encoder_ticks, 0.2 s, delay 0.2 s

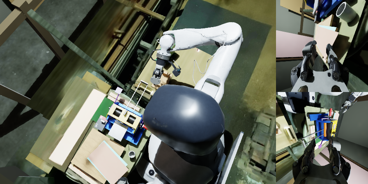R joints -90 20 72 -110 -121 14 -68, 256 -276 285, -18 75 -64, -3 64 77, 43. L joints 150 -17 -72 -106 115 56 16, 151 304 132, 79 -54 -28, -45 -20 -87, 29. Camera 150 125 1337, 15 -27 -95, -87 -50 0
1022,2275,2871,802,672,2208,1278,43,3754,1850,1234,845,3357,2684,2233,29

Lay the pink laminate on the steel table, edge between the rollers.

1022,2275,2871,802,672,2208,1278,44,3698,1300,1114,1003,3939,2699,2032,30
